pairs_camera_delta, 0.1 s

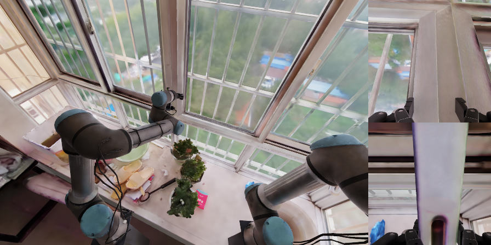R 919 328 922, 15 32 94, 92 31 -25, 51. L -46 -200 1084, 28 -25 93, -94 -27 21, 64. Camera 1431, 3 -67 -74

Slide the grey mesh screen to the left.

R: position x=-2 y=+3 z=-3 rotation rx=+0.0 ry=+0.1 rz=+0.0 grip=-40 | L: grip=-1
